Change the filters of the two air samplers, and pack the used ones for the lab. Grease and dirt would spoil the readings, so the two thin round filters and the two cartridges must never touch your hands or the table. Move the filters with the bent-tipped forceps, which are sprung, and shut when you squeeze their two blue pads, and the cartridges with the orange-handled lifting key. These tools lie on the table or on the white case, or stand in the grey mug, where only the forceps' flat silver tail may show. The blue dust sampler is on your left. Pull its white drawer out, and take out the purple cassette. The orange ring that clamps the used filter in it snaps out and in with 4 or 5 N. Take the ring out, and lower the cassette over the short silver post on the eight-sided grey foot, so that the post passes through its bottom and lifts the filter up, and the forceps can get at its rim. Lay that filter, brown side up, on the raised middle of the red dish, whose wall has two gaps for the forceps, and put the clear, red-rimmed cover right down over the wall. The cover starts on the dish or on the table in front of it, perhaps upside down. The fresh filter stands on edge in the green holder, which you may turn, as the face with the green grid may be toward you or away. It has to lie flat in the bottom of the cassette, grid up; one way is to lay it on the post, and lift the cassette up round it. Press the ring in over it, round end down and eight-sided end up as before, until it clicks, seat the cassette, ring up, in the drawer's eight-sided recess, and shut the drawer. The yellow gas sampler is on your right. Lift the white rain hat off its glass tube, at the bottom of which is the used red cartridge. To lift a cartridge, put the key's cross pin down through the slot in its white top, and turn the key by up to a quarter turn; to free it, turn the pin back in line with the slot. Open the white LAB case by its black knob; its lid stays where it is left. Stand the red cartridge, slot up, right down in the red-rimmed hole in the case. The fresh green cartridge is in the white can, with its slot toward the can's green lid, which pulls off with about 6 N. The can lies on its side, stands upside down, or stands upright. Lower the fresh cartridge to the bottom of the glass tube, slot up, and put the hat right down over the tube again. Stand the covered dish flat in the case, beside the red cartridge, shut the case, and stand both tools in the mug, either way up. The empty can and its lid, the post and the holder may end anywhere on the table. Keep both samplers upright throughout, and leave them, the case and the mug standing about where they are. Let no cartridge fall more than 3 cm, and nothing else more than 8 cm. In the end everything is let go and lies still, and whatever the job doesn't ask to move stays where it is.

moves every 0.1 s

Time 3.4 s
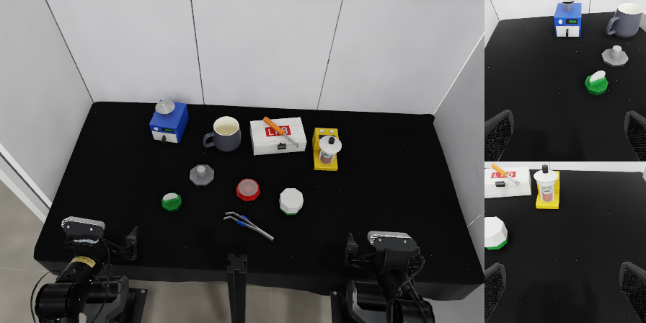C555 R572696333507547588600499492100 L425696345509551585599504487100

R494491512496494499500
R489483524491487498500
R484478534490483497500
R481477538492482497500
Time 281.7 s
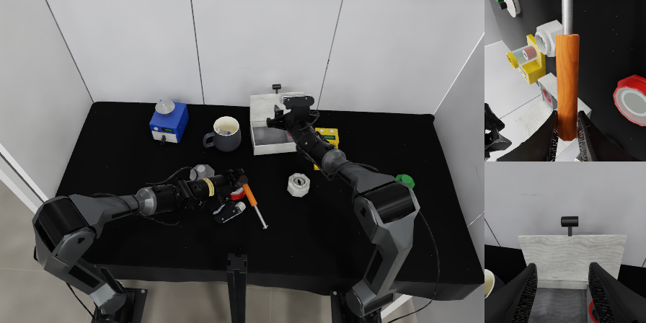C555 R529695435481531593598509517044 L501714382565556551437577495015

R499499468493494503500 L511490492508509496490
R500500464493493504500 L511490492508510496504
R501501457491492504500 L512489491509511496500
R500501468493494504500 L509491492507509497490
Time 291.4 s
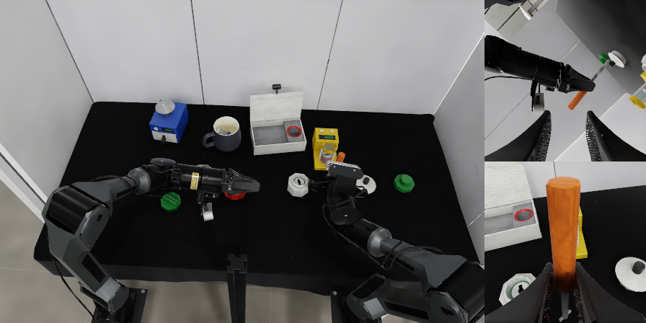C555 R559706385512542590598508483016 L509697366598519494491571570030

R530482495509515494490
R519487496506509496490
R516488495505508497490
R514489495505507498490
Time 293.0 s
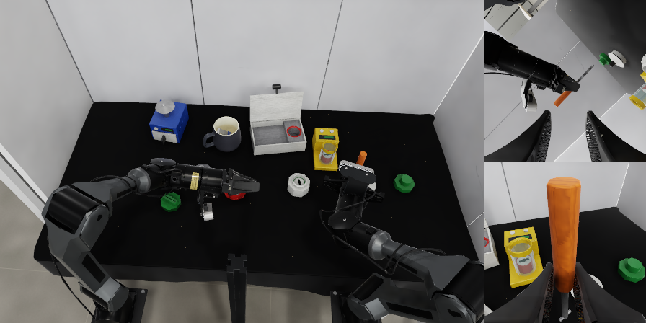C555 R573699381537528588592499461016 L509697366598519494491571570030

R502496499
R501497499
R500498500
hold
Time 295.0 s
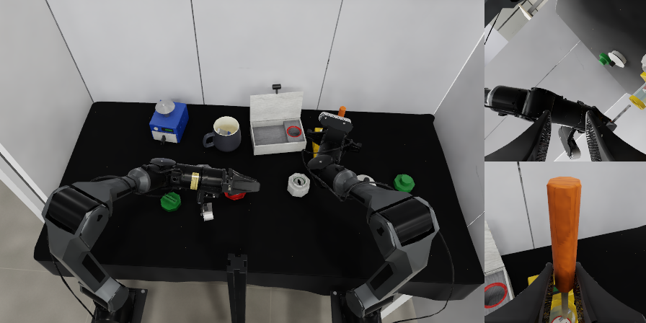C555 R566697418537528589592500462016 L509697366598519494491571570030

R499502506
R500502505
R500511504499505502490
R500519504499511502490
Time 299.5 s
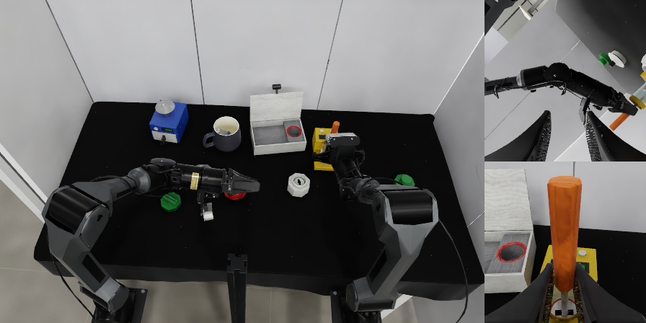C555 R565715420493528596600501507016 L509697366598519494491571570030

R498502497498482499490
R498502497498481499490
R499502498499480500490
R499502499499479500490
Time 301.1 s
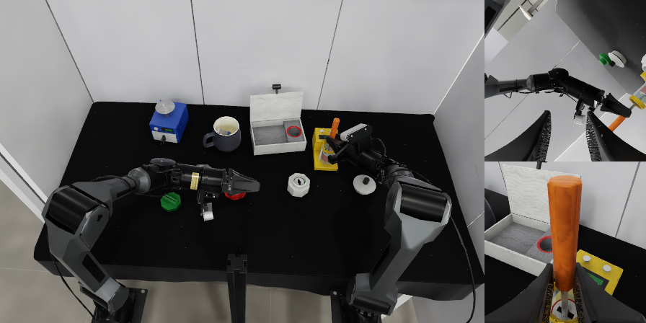C555 R563711419452530582586501550016 L509697366598519494491571570030

R502493501
R502493501
R502493501
R502493500
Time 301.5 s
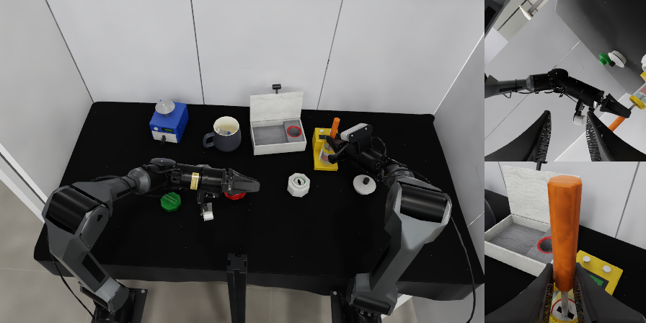C555 R563710419452530582586502550016 L509697366598519494491571570030

R502494500
R502497501
R502499501
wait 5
R501488500
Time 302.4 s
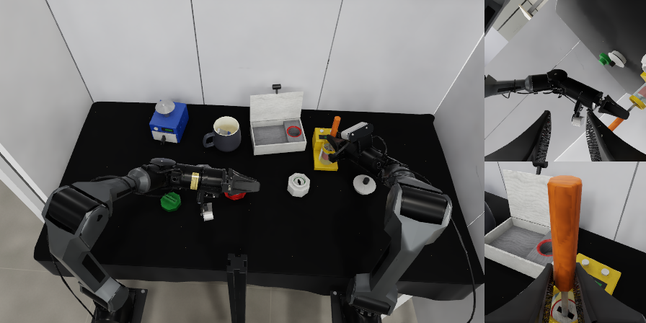C555 R563709419452530583587501550016 L509697366598519494491571570030

R501476500
R501467500
R501465500
R501466499
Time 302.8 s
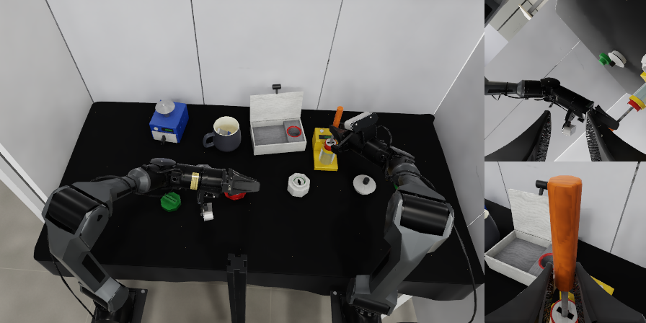C555 R563698419451529583586500551016 L509697366598519494491571570030

R502467499
R492466494499493500490
R482465488499484500490
R473486483499481500490
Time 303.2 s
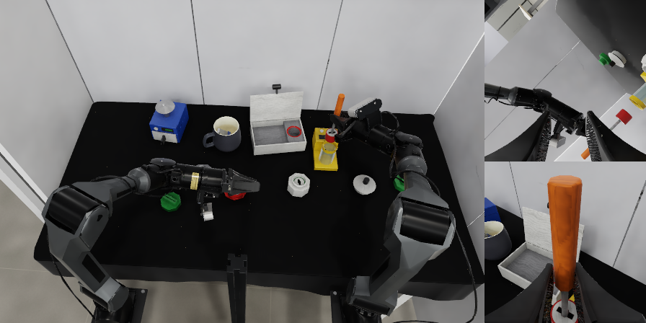C555 R560686418444529578581500558016 L509697366598519494491571570030

R469508479499482500490
R469523480499485500490
R476523485499489500490
R482524490499491501490
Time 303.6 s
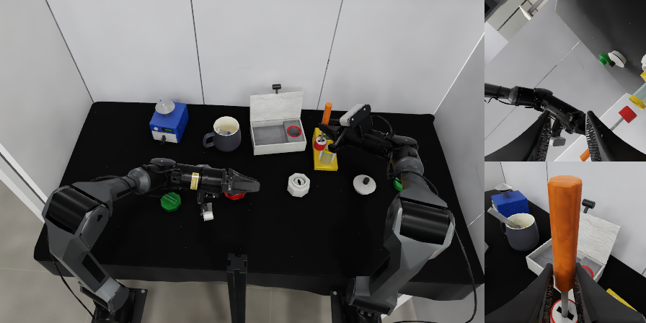C555 R552690412434530569572499570016 L509697366598519494491571570030

R488525494499492502490
R490526495499492502490
R491523495499493502490
R492519495499494502490
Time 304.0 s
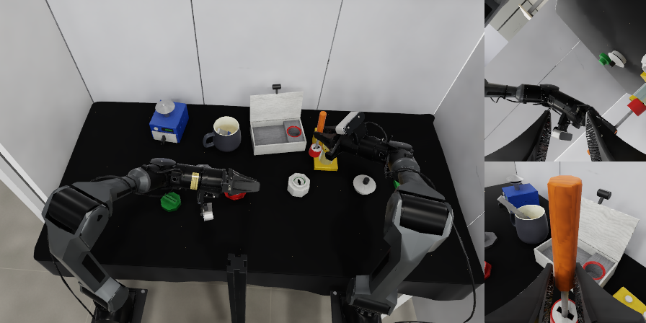C555 R550696411429530564567499575016 L509697366598519494491571570030

R493516496499495502490
R494514496499496502490
R494514497499496502490
R494514496499496502490
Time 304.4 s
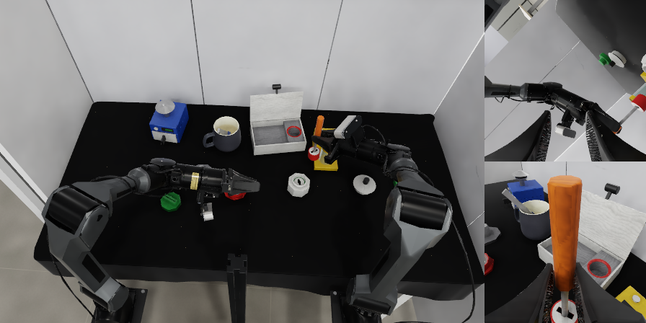C555 R549700411427530561564498577016 L509697366598519494491571570030

R494514496498496502490
R495511496498497502490
R496508497499498502490
R496506497499498502490
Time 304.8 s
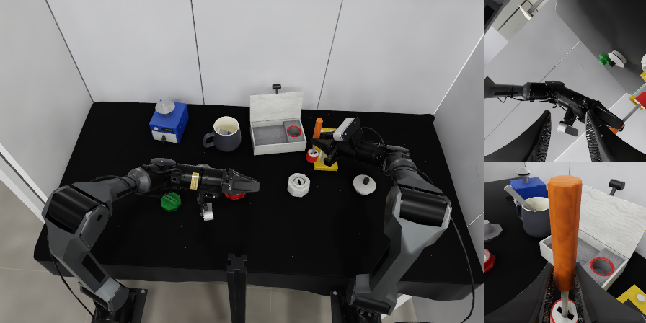C555 R549702410426530560563498578016 L509697366598519494491571570030

R496506497499499502490
R496505497498499503490
R496505497498499503490
R497504498
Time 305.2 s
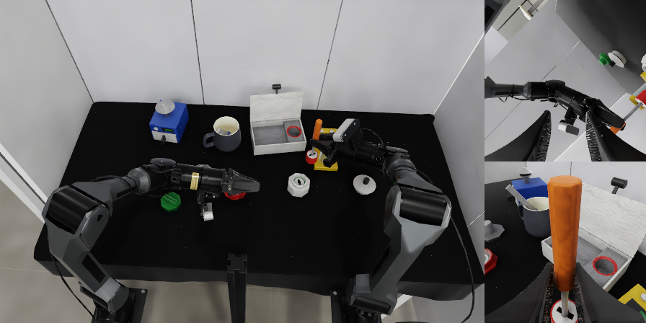C555 R548702410425530559562500578016 L509697366598519494491570570030

R498502499
hold
hold
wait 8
R496501514
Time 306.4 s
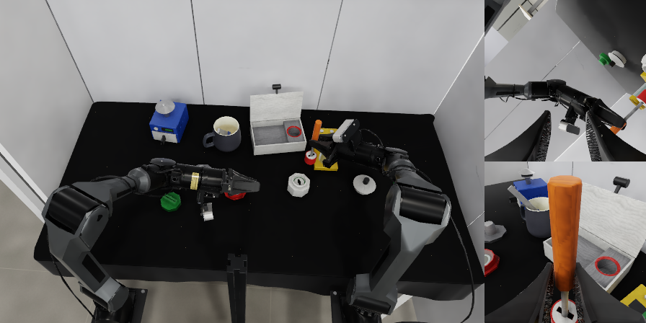C555 R548703410425529559562501579016 L509697366598519494491570570030

R492501529
R490500541
R496499531
R496499532
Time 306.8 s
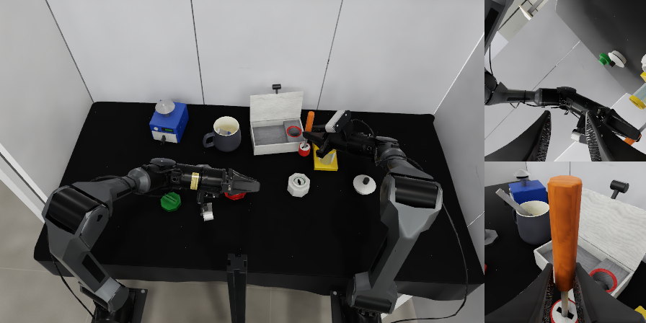C555 R544704420423529557560501580016 L509697366598519494491570570030

R495499537
R493499544
R493500546
R492501546
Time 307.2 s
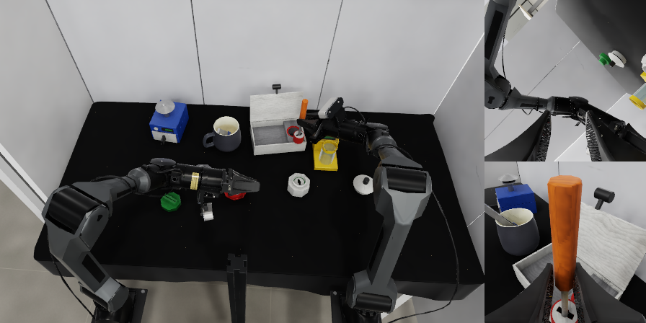C555 R541705433423528557560502580016 L509697366598519494491570570030

R493501544
R496500531
R500499517
R502498508
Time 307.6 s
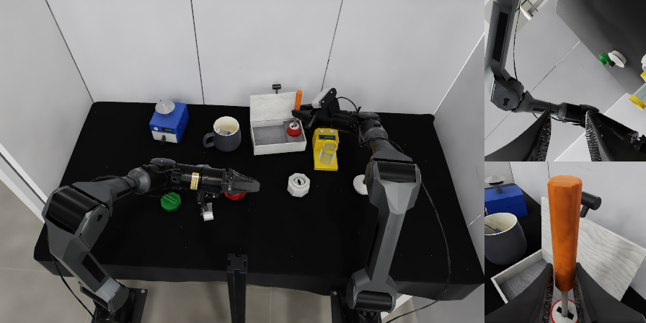C555 R539706441423529557560502580016 L509697366598519494491570570030

R503497505
R503497505
R504497505
R504497505
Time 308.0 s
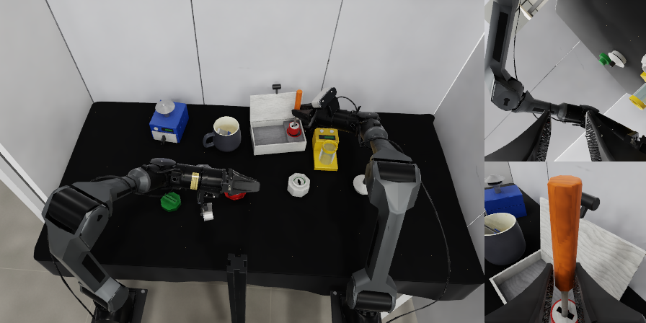C555 R539706442424529558561502579016 L509697366598519494491570570030

R503497504
R502498502
R501502501
R501506500
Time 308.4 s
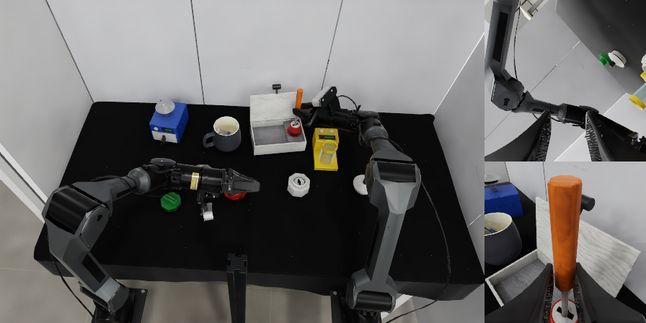C555 R540706443425530559562501579016 L509697366598519494491570570030

R500509500
R500512500
R500514500
R500515499
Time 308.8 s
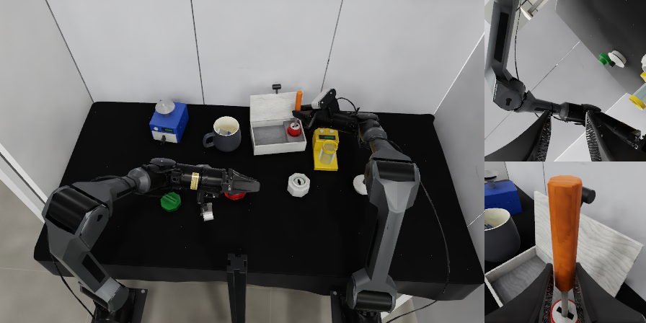C555 R540709443425530559562501579016 L509697366598519494491570570030

R500516499
R500516499
R500515500
R500514499
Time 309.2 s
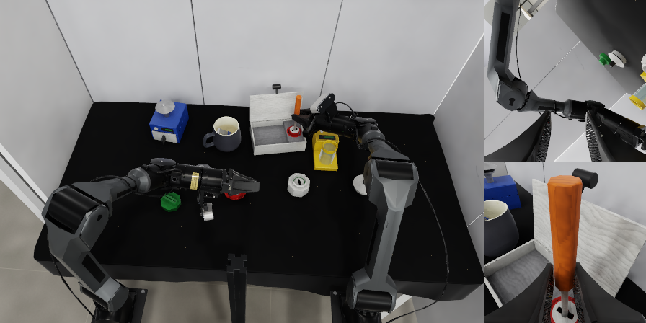C555 R540713443425530559562501579016 L509697366598519494491570570030

R500510499
R500509499
R500509499
R500510499
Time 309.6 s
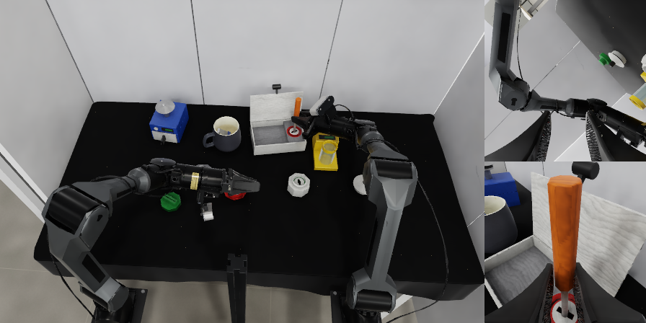C555 R540715443425530559562501579016 L509697366598519494491570570030

R500511499
R501508499
R500505498
R500504498
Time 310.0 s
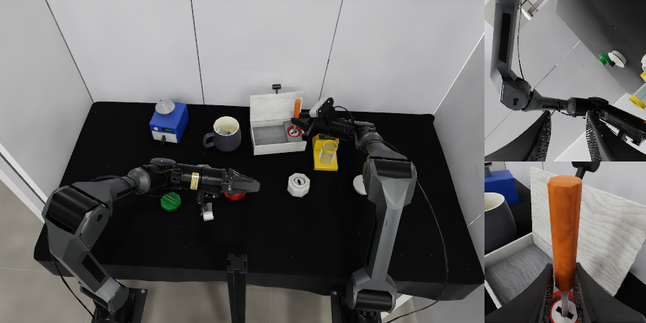C555 R540717443425530559562501579016 L509697366598519494491570570030

R500503498
R500503498
R500503498
R500502499
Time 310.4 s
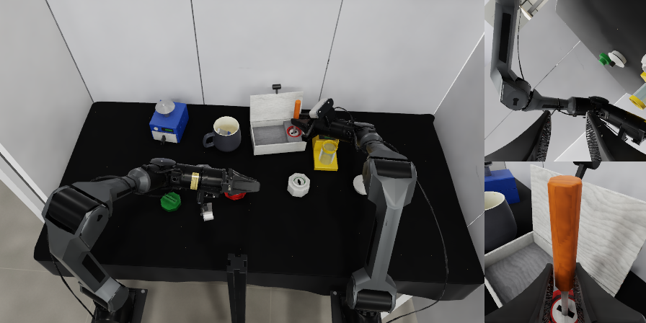C555 R540717443425530559562501579016 L509697366598519494491570570030

hold
hold
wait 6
R500500500500505500490
R501500500501511500490
